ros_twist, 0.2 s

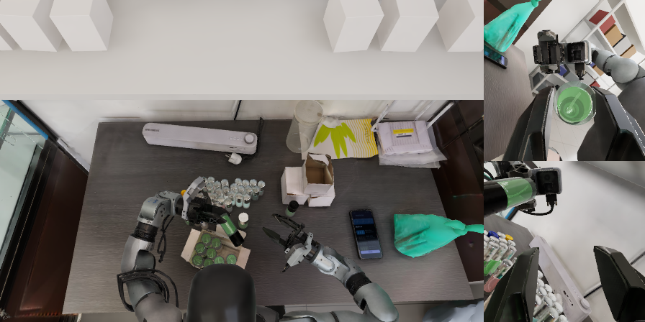R 248 -100 221, 52 84 17, 60 -50 63, 41. L 260 22 232, -29 -94 15, -65 31 69, 29. Camera 53 -16 1038, 42 -1 -91, 0 -100 1

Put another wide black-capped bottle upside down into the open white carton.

right_twist: {linear: {x: 0.034, y: -0.037, z: -0.022}, angular: {x: 0.00, y: 0.37, z: -0.23}}
right_gripper: {position: 0.042}
left_twist: {linear: {x: -0.020, y: 0.001, z: -0.011}, angular: {x: 0.21, y: -0.42, z: -0.14}}
left_gripper: {position: 0.000}
